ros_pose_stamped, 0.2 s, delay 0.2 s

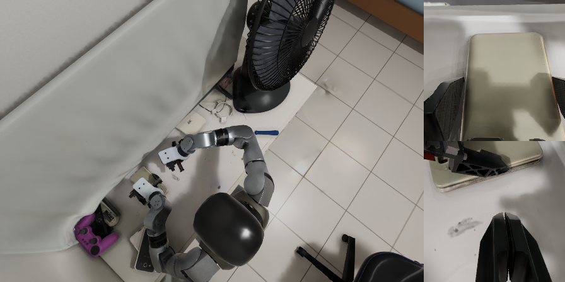R 310 -6 53, 24 68 -69, 94 -35 -2, 0. L 344 103 21, 78 -4 -62, -4 -100 0, 77. Camera 86 -10 884, 18 -21 -96, -76 -65 0
right_pose: {position: {x: 0.3104, y: -0.0064, z: 0.0528}, orientation: {x: -0.758, y: -0.522, z: -0.317, w: 0.229}}
right_gripper: {position: 0.0000}
left_pose: {position: {x: 0.3440, y: 0.1035, z: 0.0212}, orientation: {x: 0.900, y: -0.019, z: 0.435, w: 0.012}}
left_gripper: {position: 0.0773}

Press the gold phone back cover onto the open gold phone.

right_pose: {position: {x: 0.3092, y: -0.0054, z: 0.0557}, orientation: {x: -0.717, y: -0.577, z: -0.302, w: 0.250}}
left_pose: {position: {x: 0.3252, y: 0.1050, z: 0.0177}, orientation: {x: 0.902, y: -0.021, z: 0.432, w: 0.006}}
left_gripper: {position: 0.0822}
